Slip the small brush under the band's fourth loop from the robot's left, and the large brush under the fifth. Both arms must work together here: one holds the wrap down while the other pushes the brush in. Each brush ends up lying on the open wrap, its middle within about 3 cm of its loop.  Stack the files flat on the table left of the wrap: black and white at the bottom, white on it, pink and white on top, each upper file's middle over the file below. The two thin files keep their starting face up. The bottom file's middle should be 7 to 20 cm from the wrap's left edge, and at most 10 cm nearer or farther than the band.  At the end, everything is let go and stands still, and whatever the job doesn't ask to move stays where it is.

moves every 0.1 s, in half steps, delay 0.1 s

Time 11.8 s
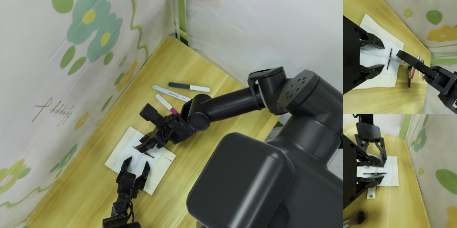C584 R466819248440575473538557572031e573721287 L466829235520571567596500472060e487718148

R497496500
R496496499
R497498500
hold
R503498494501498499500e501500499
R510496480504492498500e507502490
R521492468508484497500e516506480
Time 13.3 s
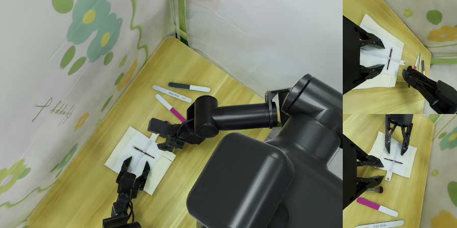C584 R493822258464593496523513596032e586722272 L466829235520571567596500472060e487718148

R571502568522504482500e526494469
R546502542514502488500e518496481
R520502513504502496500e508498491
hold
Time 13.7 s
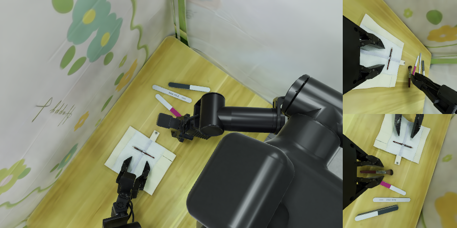C584 R502822268473596507525500597032e590722267 L466829235520571567596500472060e487718148

hold
hold
hold
R501508501
R502516504500502500500
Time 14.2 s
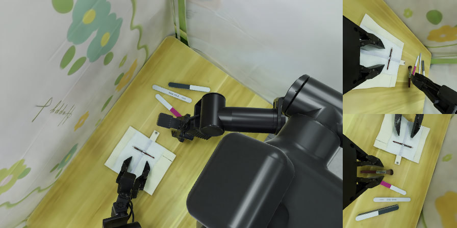C584 R502822268473596507526500597032e590722267 L466829235520571567596500472060e487718148

R504526504501504499500
R500532503
R499526499e490502520
R499518499e491502524
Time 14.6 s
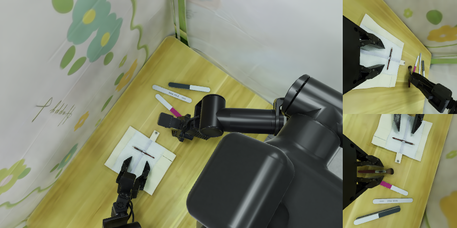C584 R503828267473596507528501596032e589722267 L466829235520571567596500472060e487718148

R499510507
R500504503
hold
hold
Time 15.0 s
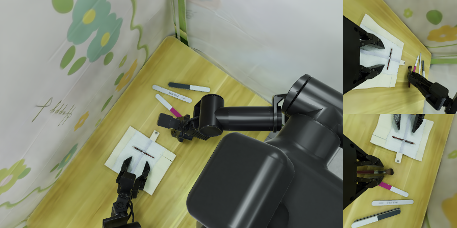C584 R502829268473596508528500596032e588722269 L466829235520571567596500472060e487718148

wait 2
R501502501500500500468
R501502501500500500468
R500502500500500500477
R500500500500500500488
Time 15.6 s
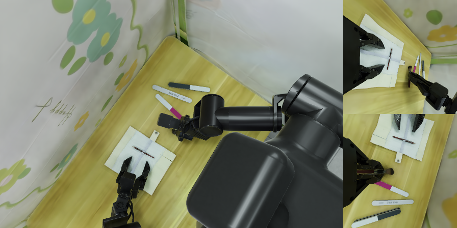C584 R502829268473596508528500596013e588722270 L466829235520571567596500472060e487718148

R500492500500500500488e502498518
R500484500500500500488e505498521
R486464503500500503490
R474450498495502506490
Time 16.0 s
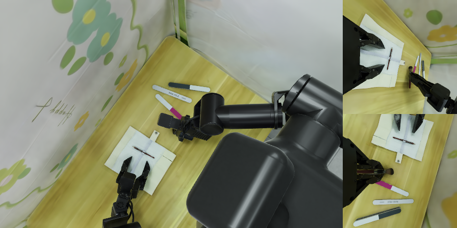C584 R502826268473596508528500596013e588722272 L466829235520571567596500472060e487718148

R435460494484508512490
R403478493475512518490
R372488491470514524490e435508527
R367496491467514524490e423506530
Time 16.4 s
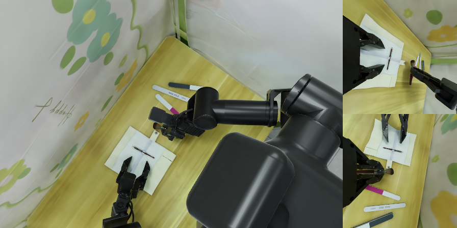C584 R485820264462592493534521592013e581723273 L466829235520571567596500472060e487718148

R364500494468512523490
R361498492467514524490
R369500491470514521490
R384506493472514518490e399486515 L500502500
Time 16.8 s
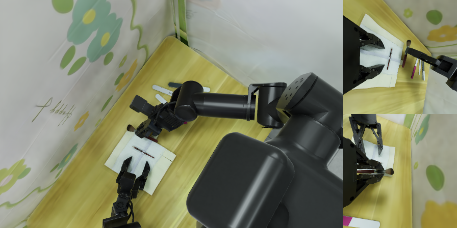C584 R462821262448583478536544582013e567723276 L466829235520571567596500472060e487718148

R421516495482508513490e419484517
R459530503495502506490 L500504500
R486528498
R493520496
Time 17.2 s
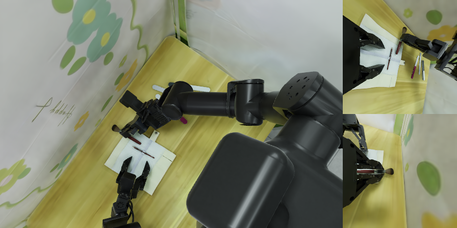C584 R448825261440575472536556575013e552721278 L466829235520571567596500472060e487718149

R496510499
R499504499e491494516
Re496496516
R504506504
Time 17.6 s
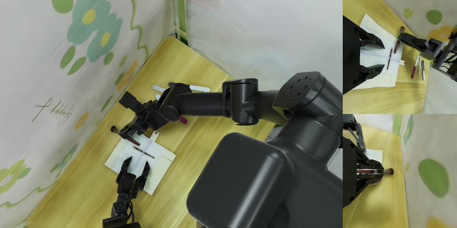C584 R448827260440575472536557574013e549720279 L466829235520571568596500472060e487718149

hold
hold
hold
hold
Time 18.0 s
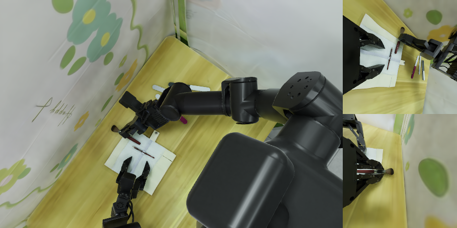C584 R448827261440575472536556575013e549720279 L466829235520571568596500472060e487718149

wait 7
R501500499
R503500497500500503490
R505498494
R512500490502500504490
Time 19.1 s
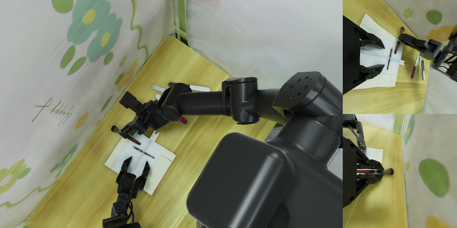C584 R448827260439575472535556575013e550720279 L466829235520571568596500472060e487718149

R515500487
R519502485503500503490e525504512
R521500486e523502516
R523502486
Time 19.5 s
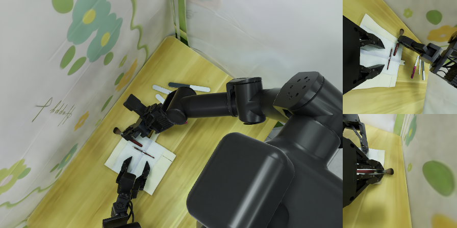C584 R450827258438574474535556575013e554721279 L466829235520571568596500472060e487718149

R519500488
R519500485
R523500483
R529500480499500499490
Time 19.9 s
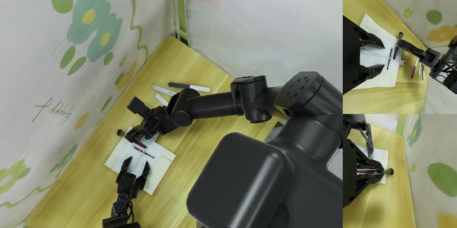C584 R455827256438574474534555576013e559722281 L466829235520571568596500472060e487718149

R534502477496500496490e525502512
R537502474496498496490e525500515
R537504477498496496490
R534502477498500496490 L500502500
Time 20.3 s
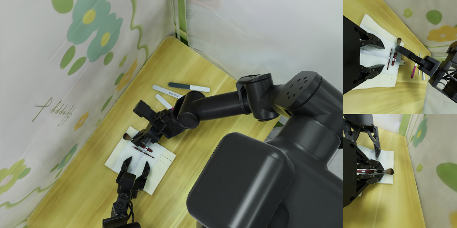C584 R461827252440575472535556575013e564722282 L466829235520571568596500472060e487718149

R532502480497500497490 L500500500
R525502482497500497490
R512500492
R505500494
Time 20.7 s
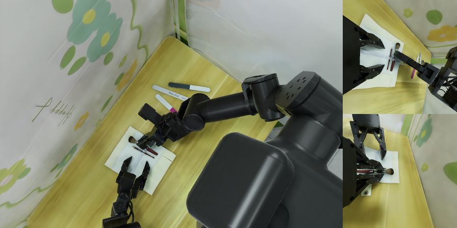C584 R466827249441576472537556574013e567722282 L466829235520571567596499472060e487718148

hold
hold
R500498497500500500514
R498498496500500500509
R503492497500500500507
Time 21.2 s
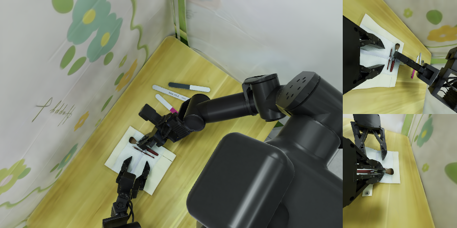C584 R466827249441576472537556574016e568722282 L466829235520571567596499472060e487718148

R506490500
R513470507499500501517 L500490500
R520454510499500501517 L500482500
R519458512500500500517 L501458501
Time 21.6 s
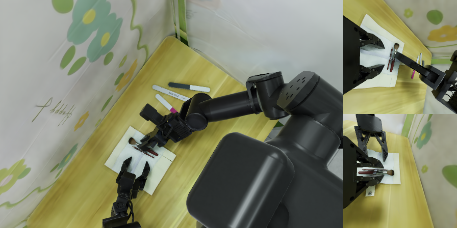C584 R468823249441576471537556574028e571722284 L466828234520572566596499472060e487718147

R513468507500500500509e525492526 L502438510
R506482503499500501505e509494519 L502442510504502501500
R501494501 L505456507
R497498500 L505474507
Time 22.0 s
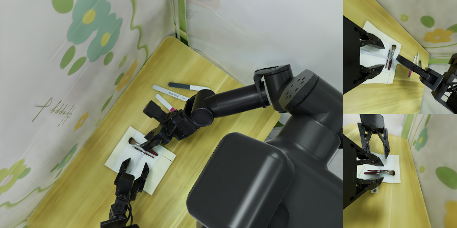C584 R471819251442576471537556574041e577721288 L466819233520572566596499472060e488714140

R494496500 L503486508
R496498499 L502492510
R497498500 L500490508
L500490508
L502490510
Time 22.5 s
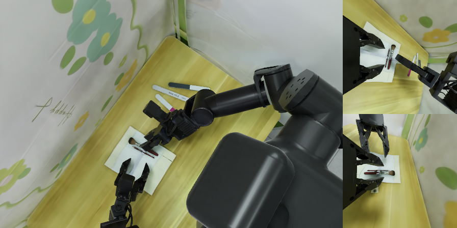C584 R471818251441576471537557574041e577721288 L466818233520572566596499472060e489714138

L500494508
L500496506
hold
R499498499501498501500e500500500
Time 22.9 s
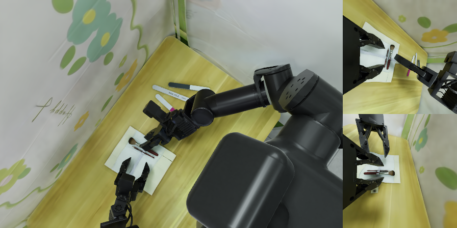C584 R470818251441576471537557574041e577721288 L466818234520572567596500472060e489714138

R496496499503494503500e499500499
R493492499506488505500e497500497
R492488500507482507500e497502497
R493488502510478507500e496502496
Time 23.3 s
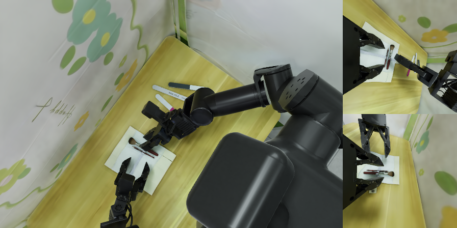C584 R470817251442575469528555579041e576721288 L466818234520572567596500472060e489714138

R495492509514474505500e496502496
R501498517516472504500e494502495
R506502532518474501500e495502493
R516510547520476496500e497502494
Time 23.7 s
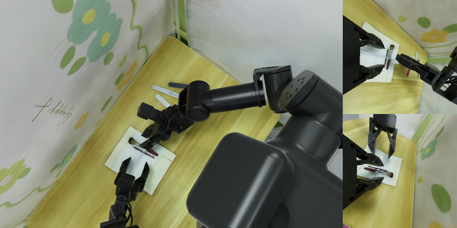C584 R470817255447578467510545589041e575721287 L466818234520572567596500472060e489714138

R524514560521476492500e495502493
R530518577525480488500e495502493
R536516591525486485500e497502492
R545514601523492481500e498502493
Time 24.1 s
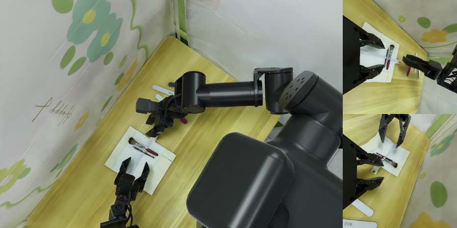C584 R476820267457586472499530595041e574721286 L466818234520572567596500472060e489714138

R554512610523498478500e498502493
R557504612522504476500e497502494
R561498608519508477500e498502493
R561492602517510478500e500502494
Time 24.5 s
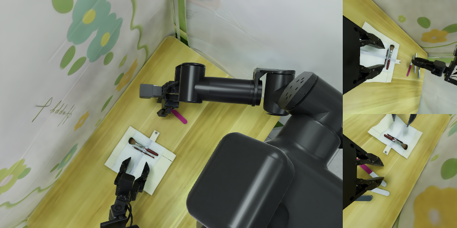C584 R488823290473595487501514599041e574722285 L466818234520572567596500472060e489714138

R560490591515514481500e500502494
R555488576512514484500e500502494
R548488560508512486500e498502496
R536490541507510490500e497500497
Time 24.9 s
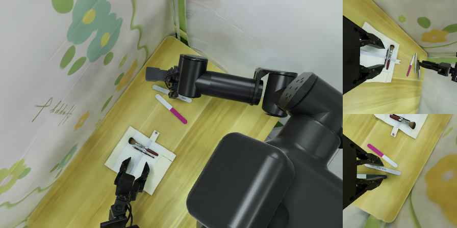C584 R501820310487599499511502599041e573722285 L466818234520572567596500472060e489714138

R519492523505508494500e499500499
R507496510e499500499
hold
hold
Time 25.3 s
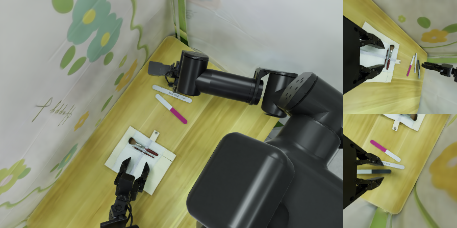C584 R503819313489599502515500599041e573722284 L466818234520572567596500472060e489714138

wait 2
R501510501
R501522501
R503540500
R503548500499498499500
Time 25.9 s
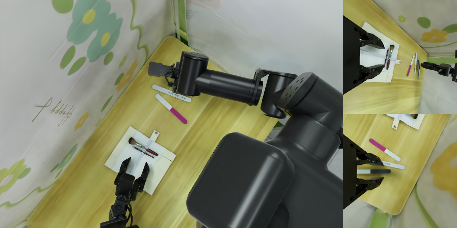C584 R503823313489599502514499599041e572722284 L466818234520572567596500472060e489714138

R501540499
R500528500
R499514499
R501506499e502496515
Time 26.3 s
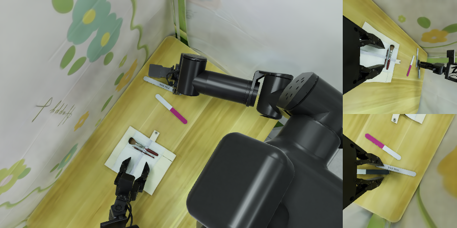C584 R504829312489599502514500599041e570722284 L466818234520572567596500472060e489714138

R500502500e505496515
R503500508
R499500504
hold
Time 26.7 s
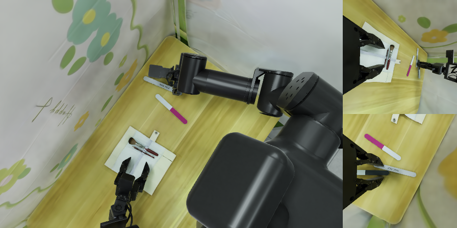C584 R504830313489599502514500599041e570722285 L466818234520572567596500472060e489714138

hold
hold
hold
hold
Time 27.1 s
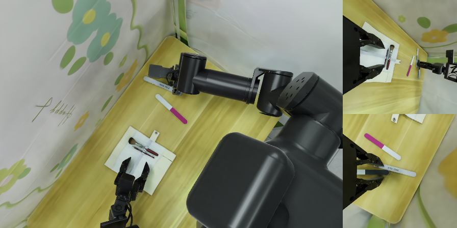C584 R503830312489599501514500599041e570722285 L466818234520572567596500472060e489714138

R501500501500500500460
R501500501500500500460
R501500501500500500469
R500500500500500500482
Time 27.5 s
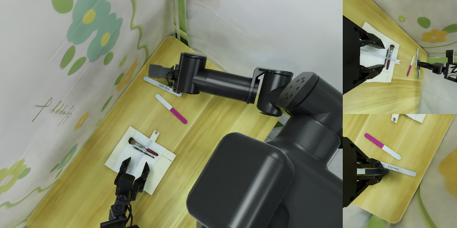C584 R503830313489599501514500599019e570722285 L466818234520572567596500472060e489714138

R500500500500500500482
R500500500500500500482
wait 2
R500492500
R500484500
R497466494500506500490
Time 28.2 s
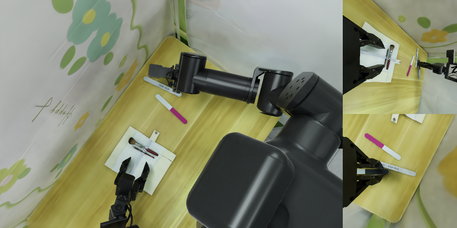C584 R503829313489599502514500599019e570722285 L466818234520572567596500472060e489714138

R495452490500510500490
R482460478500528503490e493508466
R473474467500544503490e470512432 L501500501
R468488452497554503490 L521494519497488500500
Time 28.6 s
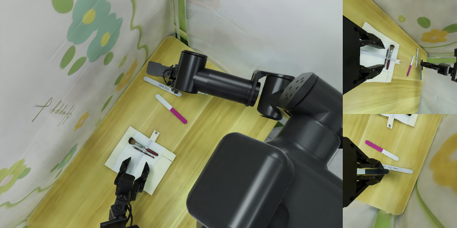C584 R501821310490599505532498595019e569723280 L466818234520572567596500472060e491714138

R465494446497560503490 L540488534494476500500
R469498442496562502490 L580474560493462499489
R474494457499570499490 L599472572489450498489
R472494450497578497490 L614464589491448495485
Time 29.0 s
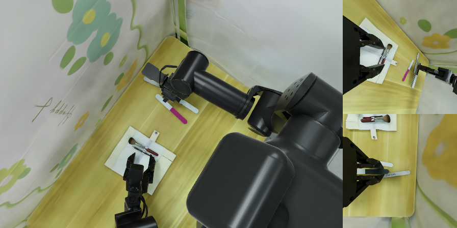C584 R493820301488599508561501579019e566724271 L475815244500577564600501499052e504715140

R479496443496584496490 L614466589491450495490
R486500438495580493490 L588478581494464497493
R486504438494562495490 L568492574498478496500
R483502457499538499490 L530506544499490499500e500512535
